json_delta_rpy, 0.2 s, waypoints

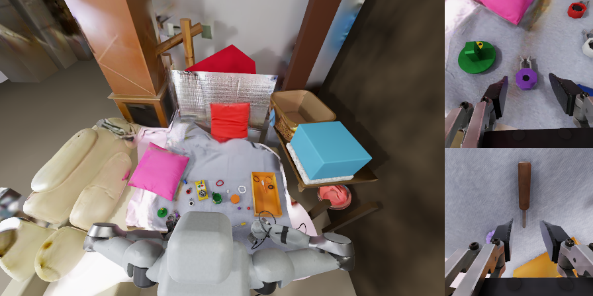R 252 -309 67, 20 -18 -96, 72 69 2, 35. L 337 299 58, 65 26 -71, 36 -93 0, 51. Camera -60 -49 1330, 65 2 -76, 5 -100 2

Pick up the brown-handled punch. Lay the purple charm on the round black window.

{"right": {"position": {"x": -7.0, "y": 0.7, "z": -2.9}, "rotation": {"roll": -0.5, "pitch": 1.0, "yaw": 1.5}, "grip": 0.34}, "left": {"position": {"x": 0.5, "y": 0.4, "z": 0.3}, "rotation": {"roll": 0.0, "pitch": 0.1, "yaw": -0.1}, "grip": 0.54}}
